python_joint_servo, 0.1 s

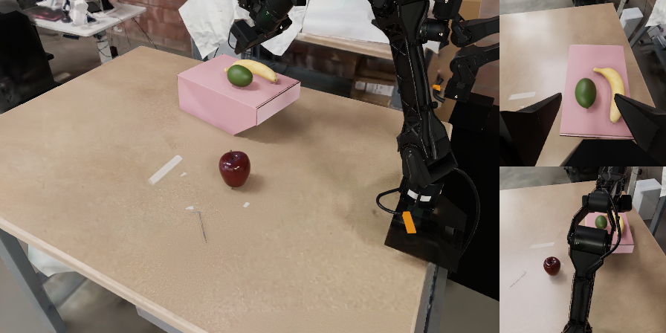R joints -26 120 104 -40 -12 -14, 497 -205 236, 59 -7 -81, -14 -99 -1, 78. Camera 27 636 617, 37 -68 -63, -87 -49 2
arm.servo_j([-0.455, 2.093, 1.819, -0.693, -0.204, -0.240])
arm.gripper.move(0.078)

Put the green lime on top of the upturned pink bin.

finish()
